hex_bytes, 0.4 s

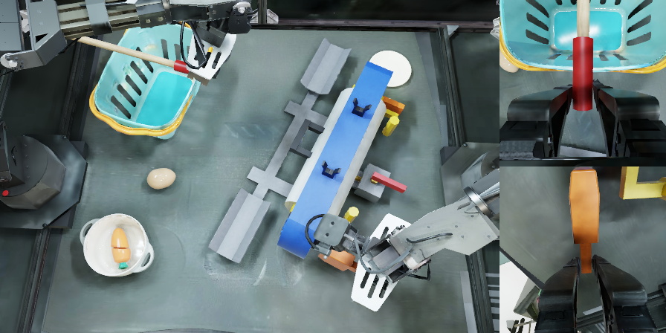R 204 774 99, 2 100 1, 48 -1 88, 12. L -95 669 449, -35 93 8, 30 3 95, 20. Camera 855, -1 93 36, 100 1 0

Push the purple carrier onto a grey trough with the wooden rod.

7FD7C08E6800800800FFF8028057FD7FD7EF813FFF
